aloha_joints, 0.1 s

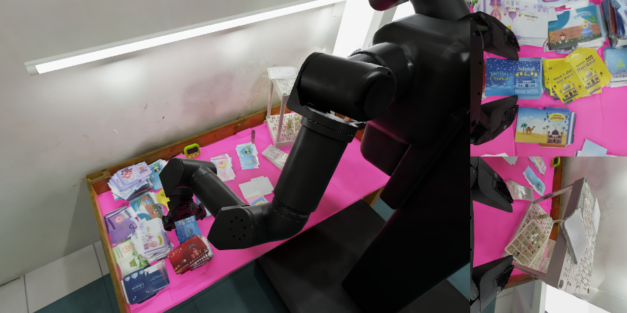R joints 58 -10 -3 -145 -7 26 3, 263 -217 206, 80 14 -58, 16 -99 -2, 82. L joints 9 31 9 -94 -5 68 -39, 275 475 15, 17 -3 -99, -13 -99 1, 70. Camera -261 588 919, 59 -34 -73, -50 -86 0
[0.165, 0.542, 0.161, -1.635, -0.087, 1.194, -0.676, 0.85, 1.020, -0.168, -0.050, -2.527, -0.121, 0.454, 0.053, 1.00]

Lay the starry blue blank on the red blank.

[0.181, 0.556, 0.171, -1.697, -0.087, 1.243, -0.691, 0.79, 1.020, -0.168, -0.050, -2.527, -0.121, 0.454, 0.053, 1.00]
